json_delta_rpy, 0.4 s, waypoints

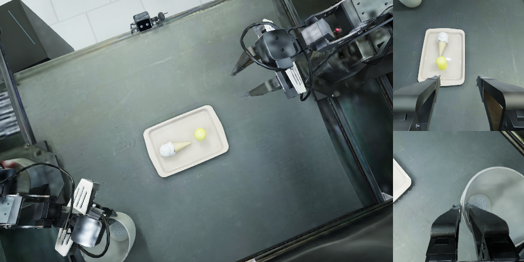R 170 -246 110, 43 44 -79, 77 -63 6, 5. L 4 139 216, 1 -75 -66, -100 -3 3, 46. Camera 114 -12 744, -10 5 -99, 37 93 1

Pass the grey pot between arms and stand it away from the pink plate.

{"right": {"position": {"x": -2.3, "y": -5.3, "z": -10.8}, "rotation": {"roll": -1.6, "pitch": 1.2, "yaw": -0.3}, "grip": 0.55}, "left": {"position": {"x": -0.6, "y": 0.7, "z": -14.1}, "rotation": {"roll": 2.4, "pitch": -0.8, "yaw": -0.6}, "grip": 0.73}}
